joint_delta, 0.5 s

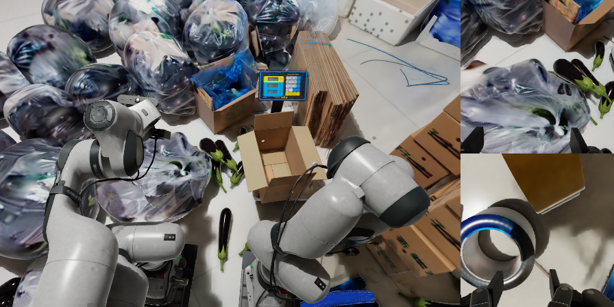R joints -37 23 -18 -155 26 166 -31, 148 -503 102, -11 13 -99, -77 -64 0, 52. L joints 8 -63 3 -164 -2 128 11, 351 259 524, 47 0 -88, -1 -100 -1, 89. Camera -135 -48 1277, 51 4 -86, 11 -99 2

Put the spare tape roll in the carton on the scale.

R471526534508523523480499
